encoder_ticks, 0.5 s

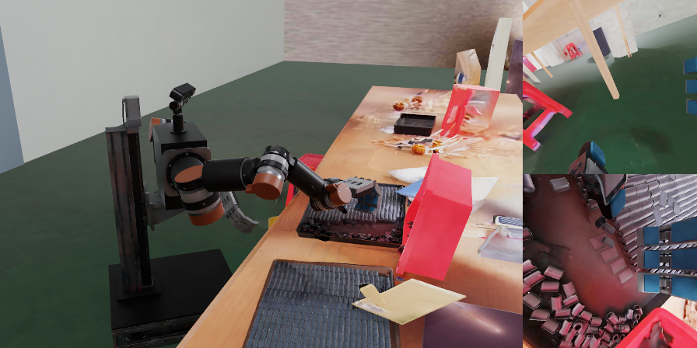R joints 17 48 112 66 -88 -48 26, 661 -427 64, 7 3 -100, -99 9 -6, 32, tips -99 -65 136, -98 -109 134, -72 -126 131, -46 -142 128. L joints -80 -76 -125 87 -69 -109 -3, 458 434 -301, 88 28 -38, 27 -96 -7, 144, tips -104 36 147, -157 204 127, -126 221 126, -95 234 127. Torso joints 280. Base. Head -33 30. Camera -204 -1997 854, 28 90 -34, 95 -30 0
2241,2593,3318,2794,1052,1505,2346,32,-99,-65,136,-98,-109,134,-72,-126,131,-46,-142,128,1142,1180,629,3038,1263,812,2014,144,-104,36,147,-157,204,127,-126,221,126,-95,234,127,280,0,0,2048,1673,2388

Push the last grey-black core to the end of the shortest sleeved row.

2438,2585,3279,2840,905,1631,2548,126,-100,-43,147,-146,-177,140,-118,-195,137,-89,-213,135,1142,1180,629,3038,1263,812,2014,144,-104,36,147,-157,205,127,-127,221,126,-95,234,127,280,0,0,2049,1674,2388
